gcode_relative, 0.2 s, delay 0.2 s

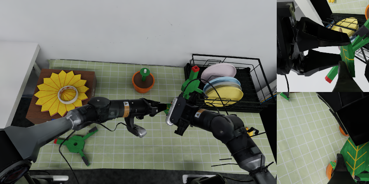R 250 -173 307, 50 39 -77, 85 -37 37, 41. L 260 -129 314, 23 -92 -33, 50 40 -77, 29. Camera 5 -2 893, 47 -7 -88, -1 -100 8

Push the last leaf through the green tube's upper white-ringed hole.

T1 G91 G1 X0.0 Y0.0 Z0.0 A0.0 B0.0 C0.0 S28.2
T2 G91 G1 X-0.1 Y0.7 Z-0.7 A0.1 B-0.3 C0.3 S0.0
